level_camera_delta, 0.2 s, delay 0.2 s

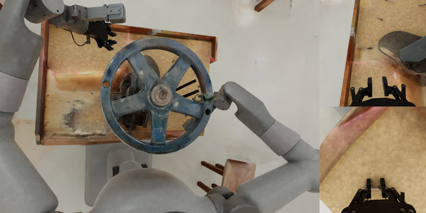R 367 855 9, -18 96 -22, -77 0 64, 18. L 20 693 266, 65 75 7, 10 0 -99, 20. Camera 868, 27 96 4, 96 -27 0

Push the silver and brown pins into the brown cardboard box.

R518500519501505498501 L500500500500500500501
